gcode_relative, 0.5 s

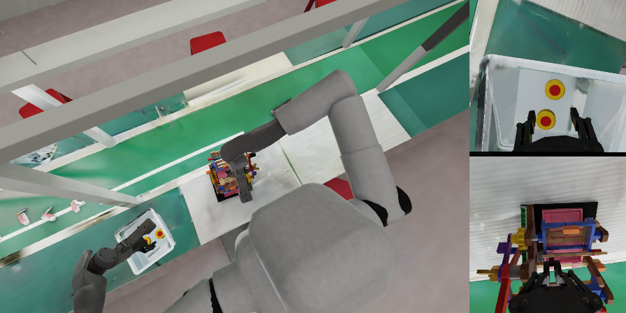R 289 4 140, -4 1 -100, 13 99 0, 8. L 223 450 88, 11 -25 -96, -92 -38 -1, 57. Camera 129 95 1014, 26 -13 -96, -45 -89 0

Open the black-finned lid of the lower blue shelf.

T1 G91 G1 X17.4 Y-2.5 Z-1.2 A-0.2 B-1.6 C-0.4 S4.5
T2 G91 G1 X0.0 Y0.0 Z0.0 A0.0 B0.0 C0.0 S57.0
